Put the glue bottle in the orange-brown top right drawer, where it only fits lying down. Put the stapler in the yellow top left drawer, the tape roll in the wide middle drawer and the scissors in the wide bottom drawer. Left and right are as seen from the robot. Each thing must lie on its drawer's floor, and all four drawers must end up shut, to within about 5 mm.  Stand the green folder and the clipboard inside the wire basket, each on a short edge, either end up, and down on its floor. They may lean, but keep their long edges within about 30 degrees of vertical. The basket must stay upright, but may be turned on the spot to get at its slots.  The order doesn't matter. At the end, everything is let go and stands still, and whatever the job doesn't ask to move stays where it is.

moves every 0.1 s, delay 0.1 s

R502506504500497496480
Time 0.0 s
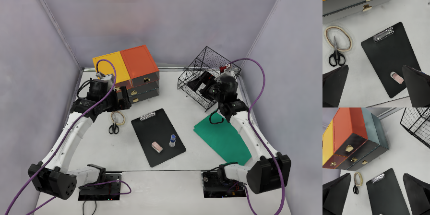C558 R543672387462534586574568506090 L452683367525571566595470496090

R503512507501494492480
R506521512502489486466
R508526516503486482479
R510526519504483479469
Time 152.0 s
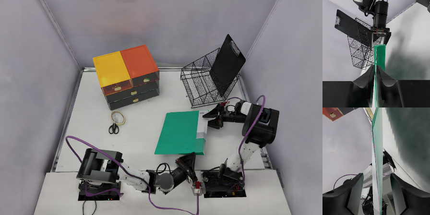C558 R559716364410534528521588458048 L539694309583497556531585458002

R494494507507501502474
R496492506507501502474
R498491506507501502480
R499491505506500501500
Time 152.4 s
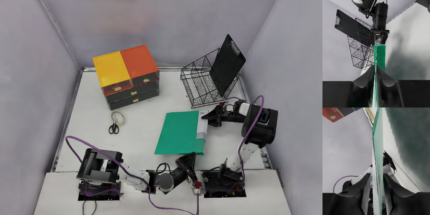C558 R557717365410534528521588458023 L539694309583497556531585458002

R499491504506500501500
R499491504506500501500
R499492504506500501500
R499494503505500501479
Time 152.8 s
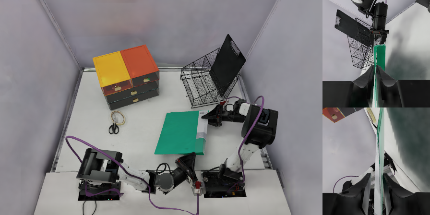C558 R557716365410533529520589460022 L539694309583497556531585458002

R499497502503500501479
R500498501501500501487
R500498501501500501491
R500498501501500501491
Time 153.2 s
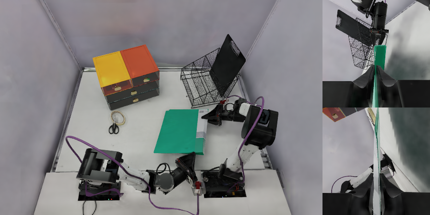C558 R557716366411533530521590462010 L538694310583497556531586459002

R500498501501500501491
R500498501 L500499500498500498514
R500498501 L500499500498500498509
L500499500499500499507
R500498499
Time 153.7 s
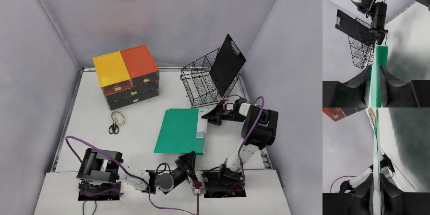C558 R557715366411532531521591464010 L538694310583497556531586458011

R500498498
R500499498
hold
hold
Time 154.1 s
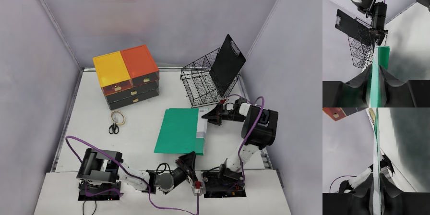C558 R557715367410532531521591465010 L538694309583497556531585458010

hold
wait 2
L497499496
L493498492
L487497484
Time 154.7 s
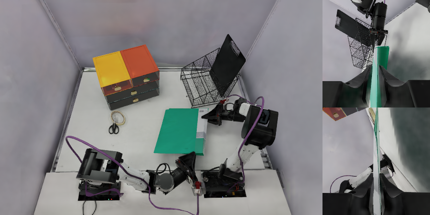C558 R557715366410532530520591464010 L539694309583497555531585458010

L481496478
R500495502 L474494475
R500490502 L470494475500498500500
R500482501 L473493479500498501500
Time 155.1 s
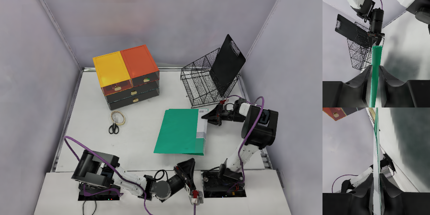C558 R557715366410532530520591463010 L536692300585496553531585456010

R501475501503501499491 L476494482500498502500
R501476498506503497491 L483498492500497503500
R501480495508504496491 L487504500501496505500
R501486493509506495491 L490510505502496506500
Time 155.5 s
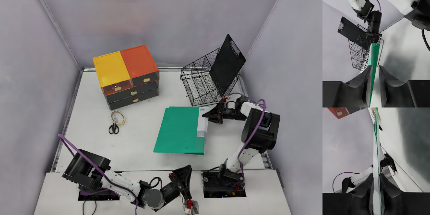C558 R557708365411532532521592467010 L531688293585494552533582454010

R501494491510507494491 L492511506502497506500
R504495494512509492491 L493509504502498505500
R507492499515511489491 L493509504502498505500
R509485505518513486491 L494508504502499504500
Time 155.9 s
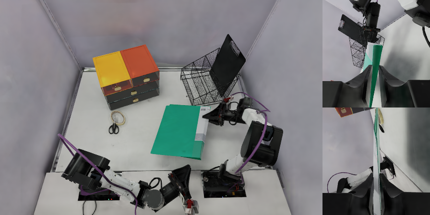C558 R556703360414531539523594475010 L530688294585495553533583455010

R511482510520515484491 L495505503501499503500
R513478517520516483491 L497502502
R515475523520517482491
R517471529519518482491
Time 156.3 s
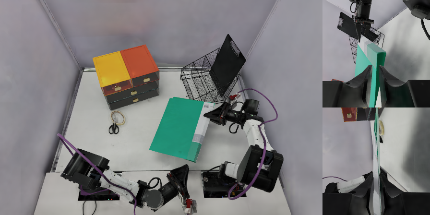C558 R556695359420530552530595491010 L529690294584498554530585457010

R517469532518518482491
R516475531514516485491
R516468535516515485491
R517463537518515484491
